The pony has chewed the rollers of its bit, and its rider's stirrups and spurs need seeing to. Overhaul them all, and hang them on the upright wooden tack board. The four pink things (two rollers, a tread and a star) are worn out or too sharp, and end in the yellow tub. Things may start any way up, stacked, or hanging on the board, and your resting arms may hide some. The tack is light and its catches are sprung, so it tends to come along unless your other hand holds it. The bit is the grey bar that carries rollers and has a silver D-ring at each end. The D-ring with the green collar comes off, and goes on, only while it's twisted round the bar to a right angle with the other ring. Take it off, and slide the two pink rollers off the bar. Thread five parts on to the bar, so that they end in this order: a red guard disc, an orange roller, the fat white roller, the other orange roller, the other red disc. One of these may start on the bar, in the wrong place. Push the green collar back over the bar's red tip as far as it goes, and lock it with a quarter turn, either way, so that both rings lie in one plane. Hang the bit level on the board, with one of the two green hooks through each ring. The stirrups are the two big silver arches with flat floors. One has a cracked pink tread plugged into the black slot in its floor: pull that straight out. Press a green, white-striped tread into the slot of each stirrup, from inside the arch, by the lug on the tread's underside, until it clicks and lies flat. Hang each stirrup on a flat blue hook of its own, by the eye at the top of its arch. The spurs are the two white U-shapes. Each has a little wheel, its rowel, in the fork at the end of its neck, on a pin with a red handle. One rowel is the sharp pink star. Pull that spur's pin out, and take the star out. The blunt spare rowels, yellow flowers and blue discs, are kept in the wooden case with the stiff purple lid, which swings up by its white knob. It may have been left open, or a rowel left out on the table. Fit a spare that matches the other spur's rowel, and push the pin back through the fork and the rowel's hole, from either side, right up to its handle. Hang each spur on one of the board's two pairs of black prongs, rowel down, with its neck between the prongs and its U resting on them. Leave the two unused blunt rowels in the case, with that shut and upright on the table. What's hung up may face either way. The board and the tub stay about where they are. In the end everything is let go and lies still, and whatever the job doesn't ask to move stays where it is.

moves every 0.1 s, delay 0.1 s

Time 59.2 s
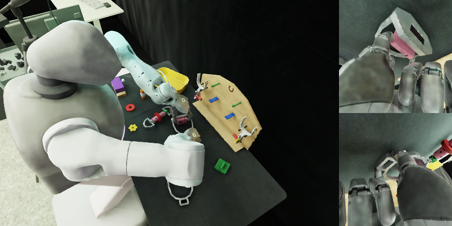C551 R524729393490590541403500475040e511628309 L517719416498600503596501526058e434629455

L501500497
L500499497
L501499497
L501500496
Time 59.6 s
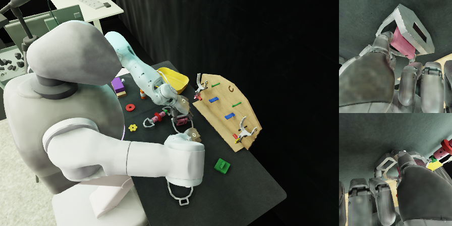C551 R524729393490590541403500475040e511628309 L518719415498600503596501526058e435629454

L501500496
L501500496e504495497
L500500498e504494497
hold
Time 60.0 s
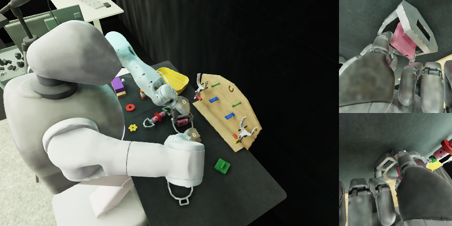C551 R524729393490590541403500475040e511628309 L518719413498600503596501526058e436628453

hold
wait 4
L501486499
L501473498
L501469499
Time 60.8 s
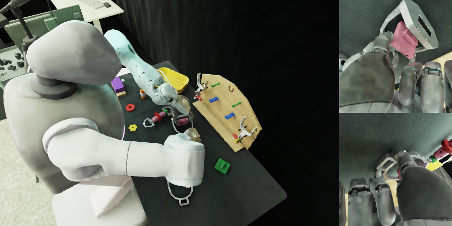C551 R524729393490590541403500475040e511628309 L518715412498600502597501526058e436625454

L501470499
L497468512
L493466524
L496481517
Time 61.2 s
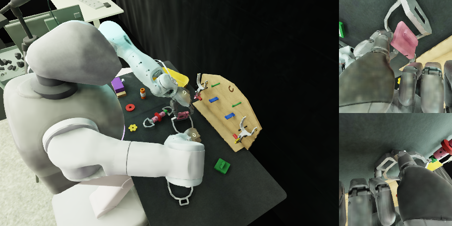C551 R524729393490590541403500475040e511628309 L517701415498600503597501526058e433618457

L499496504e499492501
Le501495499
hold
hold
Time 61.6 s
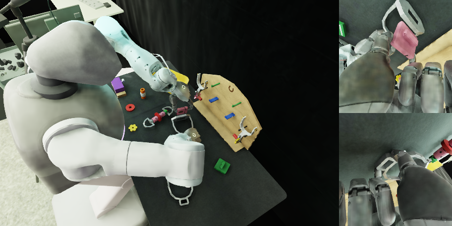C551 R524729393490590541403500475040e511628309 L517698418498600503596501527058e430614459

hold
L501499502499499499490e498503502
L504498508496496498490e493509506
L507497517494492498490e487516510
L508496529492489497490e481522513
